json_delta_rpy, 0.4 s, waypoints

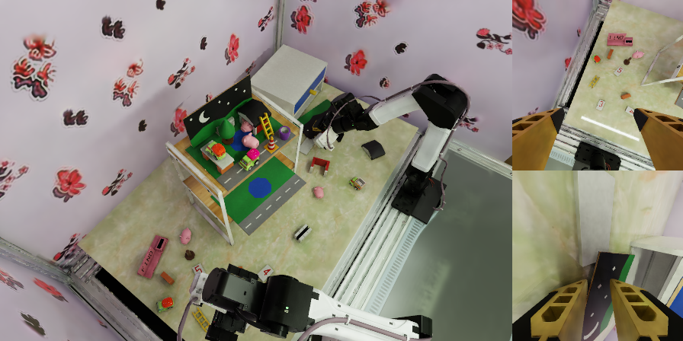R 389 -324 20, 65 8 -76, 75 8 65, 28. L 251 395 271, 47 17 -86, 35 -94 0, 93. Camera 119 448 1024, 31 -42 -86, -81 -59 0

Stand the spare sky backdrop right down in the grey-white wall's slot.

{"right": {"position": {"x": -0.9, "y": 1.3, "z": -1.0}, "rotation": {"roll": -0.2, "pitch": 0.7, "yaw": 1.0}}, "left": {"position": {"x": -0.6, "y": -0.2, "z": -0.1}, "rotation": {"roll": 0.1, "pitch": 0.0, "yaw": -0.1}}}
